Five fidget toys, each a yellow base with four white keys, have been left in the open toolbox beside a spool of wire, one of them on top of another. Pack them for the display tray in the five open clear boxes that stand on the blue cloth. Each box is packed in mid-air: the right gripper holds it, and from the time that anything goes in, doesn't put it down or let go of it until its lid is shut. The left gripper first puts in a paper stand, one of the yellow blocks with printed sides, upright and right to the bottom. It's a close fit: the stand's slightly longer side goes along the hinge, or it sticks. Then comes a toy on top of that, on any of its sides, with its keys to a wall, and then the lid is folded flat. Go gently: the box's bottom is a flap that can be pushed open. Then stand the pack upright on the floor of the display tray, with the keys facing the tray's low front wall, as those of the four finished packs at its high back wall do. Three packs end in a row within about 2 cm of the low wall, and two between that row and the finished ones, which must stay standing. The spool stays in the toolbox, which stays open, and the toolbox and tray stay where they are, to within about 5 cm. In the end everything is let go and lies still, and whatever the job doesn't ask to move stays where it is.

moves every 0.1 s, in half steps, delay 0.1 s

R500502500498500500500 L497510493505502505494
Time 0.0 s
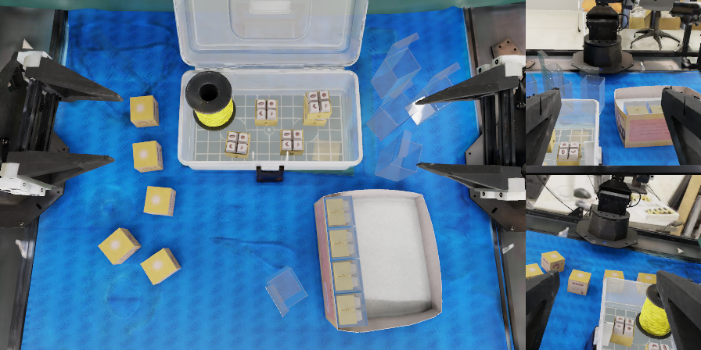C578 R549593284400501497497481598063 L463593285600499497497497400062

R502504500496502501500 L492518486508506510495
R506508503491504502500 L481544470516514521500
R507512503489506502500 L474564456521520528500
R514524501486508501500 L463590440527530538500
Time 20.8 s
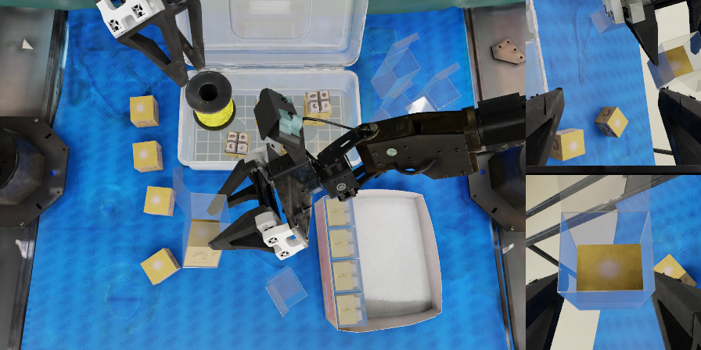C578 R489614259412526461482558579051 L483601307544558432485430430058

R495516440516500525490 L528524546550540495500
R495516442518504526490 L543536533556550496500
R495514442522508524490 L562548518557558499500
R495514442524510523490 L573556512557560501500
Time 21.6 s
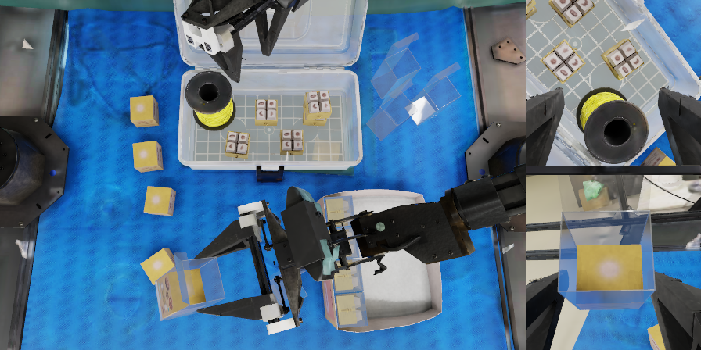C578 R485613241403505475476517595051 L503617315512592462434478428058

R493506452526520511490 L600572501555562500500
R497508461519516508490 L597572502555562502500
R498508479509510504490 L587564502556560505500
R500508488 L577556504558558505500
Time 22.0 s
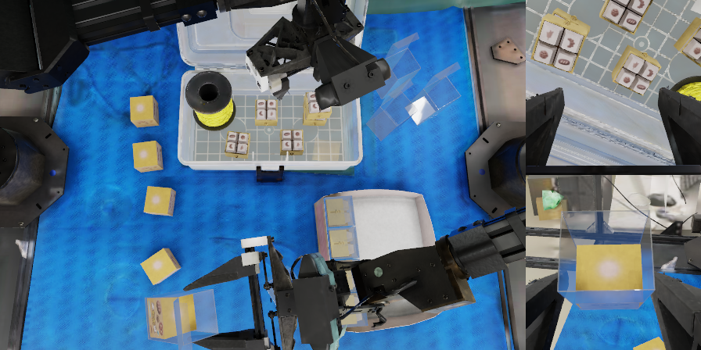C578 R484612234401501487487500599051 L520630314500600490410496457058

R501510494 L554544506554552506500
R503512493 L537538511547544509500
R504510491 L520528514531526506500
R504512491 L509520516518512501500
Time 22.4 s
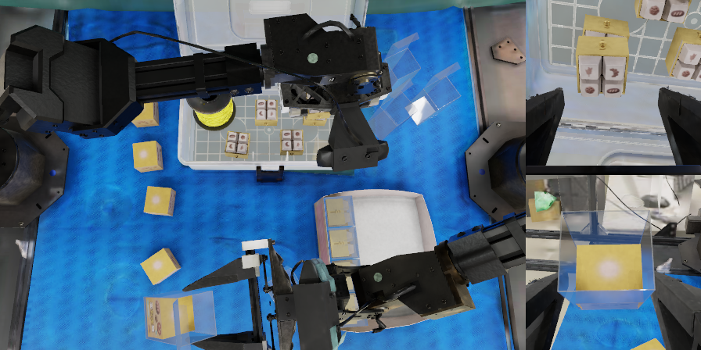C578 R483612234401501489489499599051 L530641312496598521401499489058

R504512491 L503508519508502500500
R504512491 L499502516
R504512489 L497498514
R504512491 L497496514
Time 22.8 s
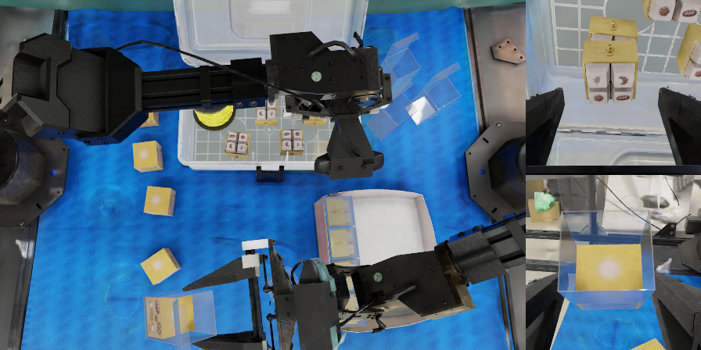C578 R483612234401501489489499599051 L530642312497597523400499490058

R504510491 L499494514
R504508491 L499494514
R504508491 L499494514
R504508491 L499494514
R503508493 L499494514
R503504494 L500494512
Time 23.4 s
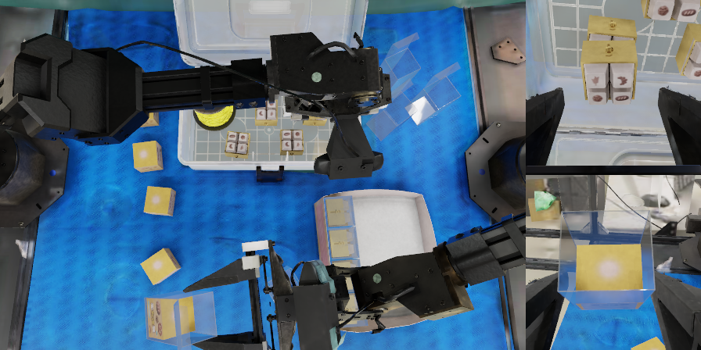C578 R484613233401501488488499599051 L530643312497597524400499490058

R501504496 L500494512
R500504500 L500494510
L500494510
L500494510
L500494510
L499496514
L499500516
L496510520
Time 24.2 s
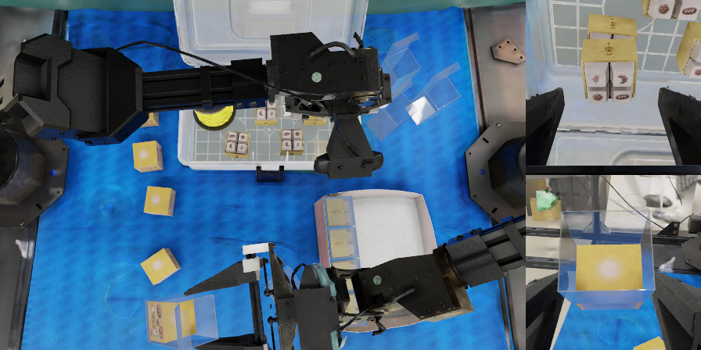C578 R484613233401501488488499599051 L530643313497597524400499490058

L494522523
L494532521
L495536517
L498536512
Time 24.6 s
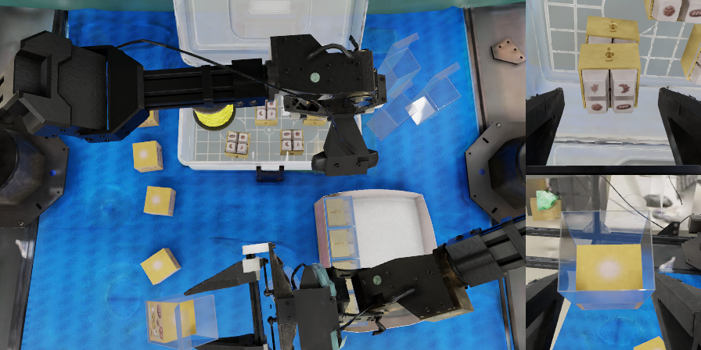C578 R484613233401501488488499599051 L530648315497597524400499491058

L496536511
L496530511
L496524509
L496514509502496500492
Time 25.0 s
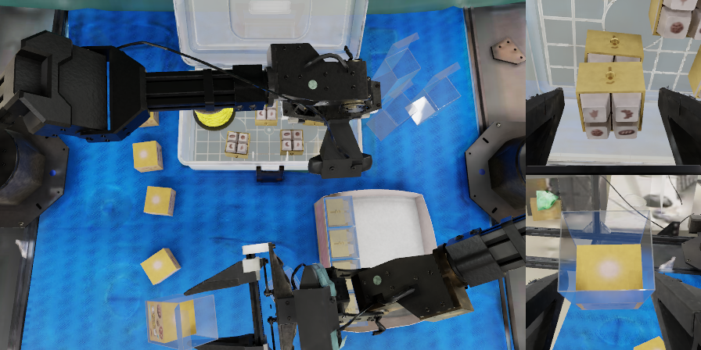C578 R484613233401501488488499599051 L530653315498597524400500492058

L494510511502496500492
L494504509502496500484
L494502509502496500484
L496500509502496500484
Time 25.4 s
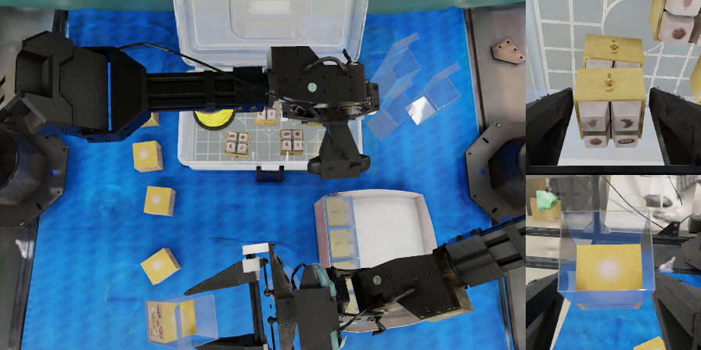C578 R484613233401501488488499599051 L530654315497597525400500491042

L497498507500498500484
L497500507500498500492
L497500507500498500492
L496500509502496500492
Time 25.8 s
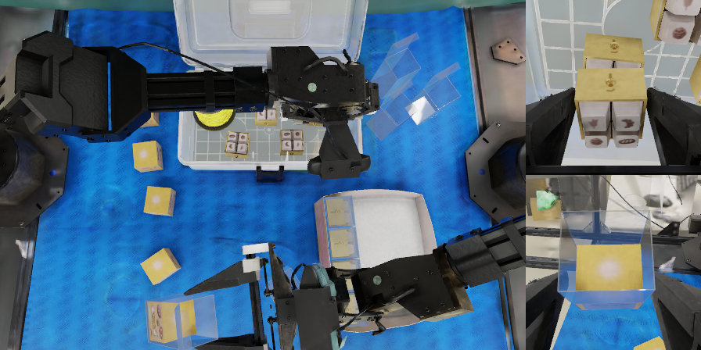C578 R484613233401501488488499599051 L530654315498597525400500491041

L496498509
L497498507
L499496508
L499478508500498498490
L500460508
L490426508501498494490
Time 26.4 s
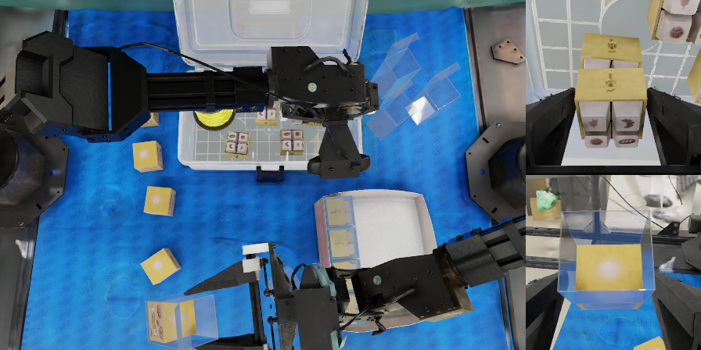C578 R484613233401501488488499599051 L529654315496597525400499491041

L480394510501498494490
L459364511501496492490
L441356509501496494490
L434362506502484488490
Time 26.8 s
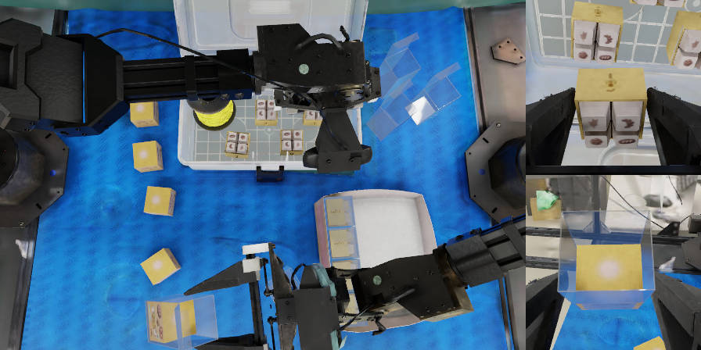C578 R484613233401501488488499599051 L524637315498597525401500490041

L433370501501470484490
L438382484500450478490
L443392469499438471490
L448402439496432467490
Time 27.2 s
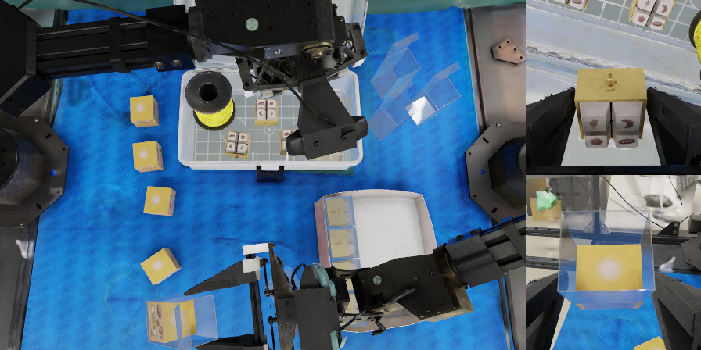C578 R484613233401501488488499599051 L514617314502597525408512463041

L452406411493434464490
L458412386489438463490
L463420375487442463490
L468432368484446464490
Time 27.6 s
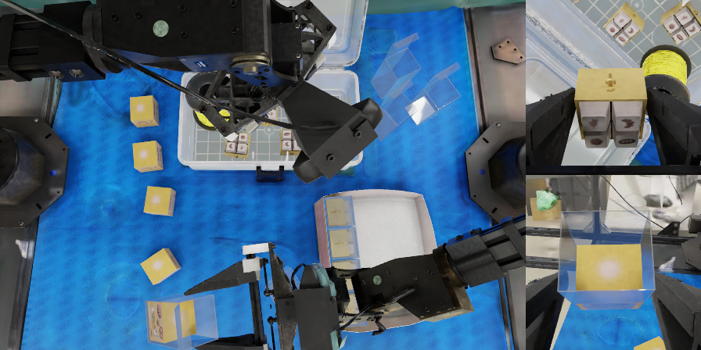C578 R484613233401501488488499599051 L506602296514596523436526428041

L473440363482450466490
L480454358479454470490
L484462357477454473490
L491474356472452476490
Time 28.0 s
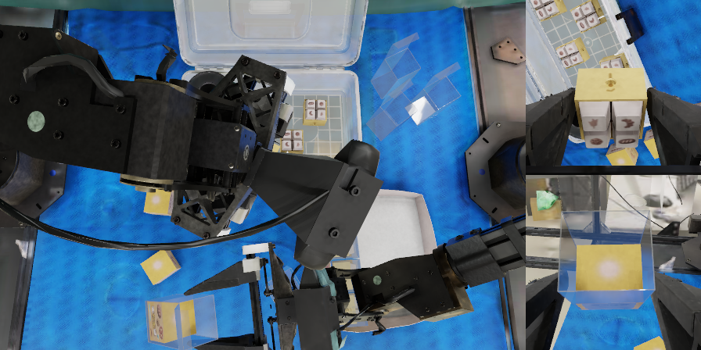C578 R484613233401501488488499599051 L502595271525595517467525409041

L497478355470450476490
L504492360471450480490
L512510364472448487490
L508520392477458492490
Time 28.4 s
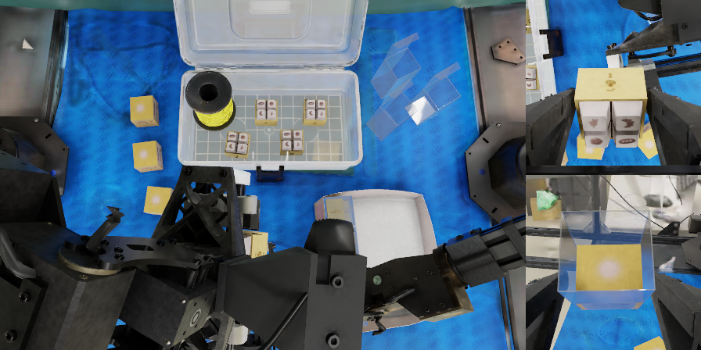C578 R484613233401501488488499599051 L501593246532594508502508400041

L503524419485470495490
L498520455493484497490
L494518478498492498490
L495514493
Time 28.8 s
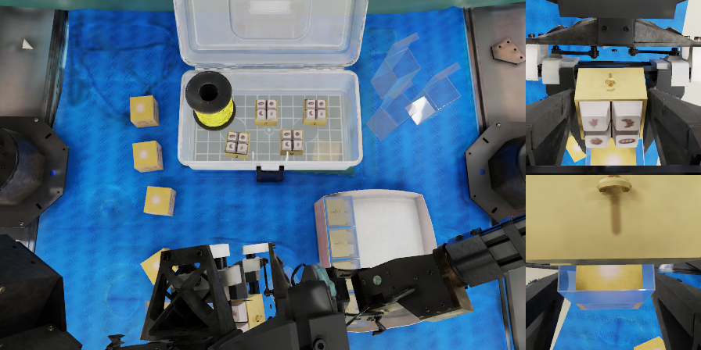C578 R484613233401501488488499599051 L501596235533594506514501401041

L494510497
hold
L497498504
L499494504
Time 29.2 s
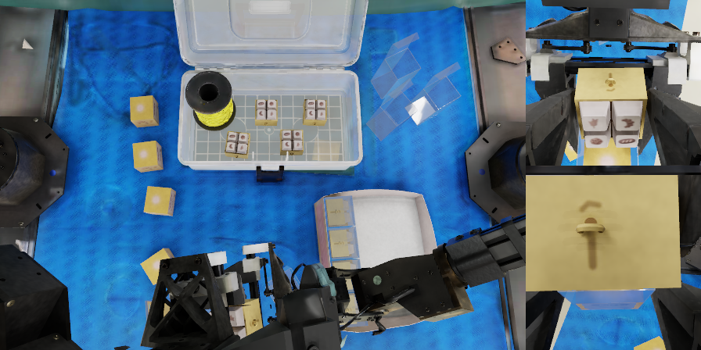C578 R484613233401501488488499599051 L500598234532594506515501401041

L499492504
L499492504
L499492504
L499492504
L499492504
L499492504
L500494502
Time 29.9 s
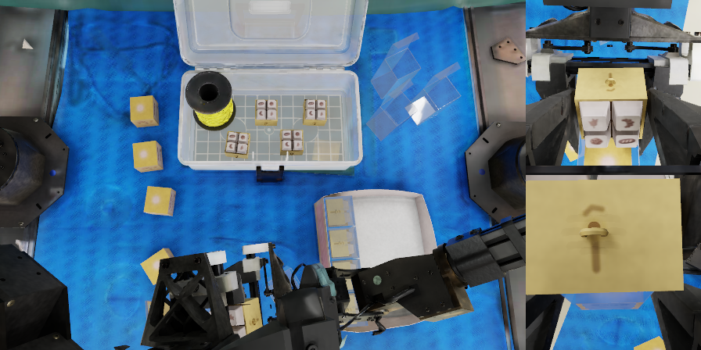C578 R484613233401501488488499599051 L500598234533594506515501401041

L500496502
hold
hold
L492504500500502500490
L486510499500504502490
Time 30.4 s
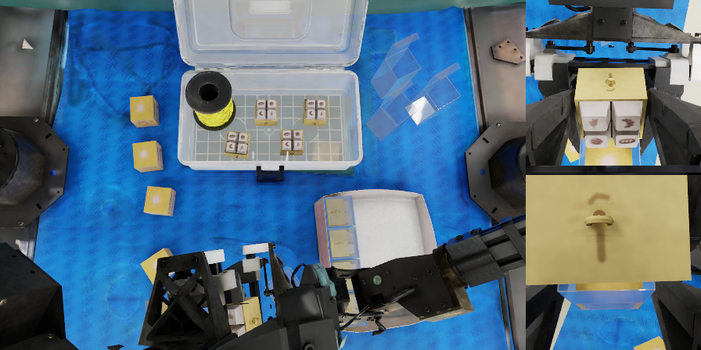C578 R484613233401501488488499599051 L500598235533594507516501401041

L480514496499504504490
L476518496499504506490
L476520496
L478520496
